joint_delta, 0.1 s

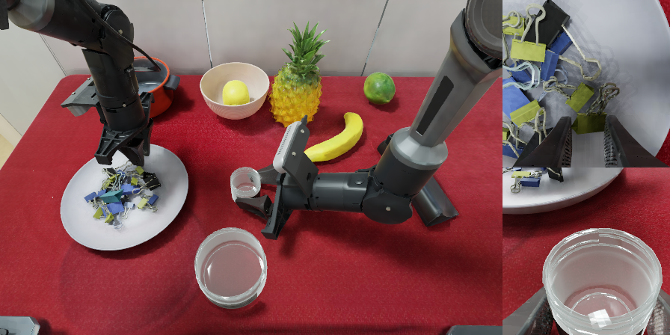R joints 29 131 -34 -41 -64 -3, 265 -8 26, 30 85 -44, 94 -33 -1, 51. L joints -18 118 -71 -1 54 -101, 319 192 54, -11 5 -99, 98 -15 -12, 18. Camera -2 -22 458, 59 2 -81, 2 -100 -1

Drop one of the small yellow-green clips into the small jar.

R500500500500500500496 L501466468500564500494
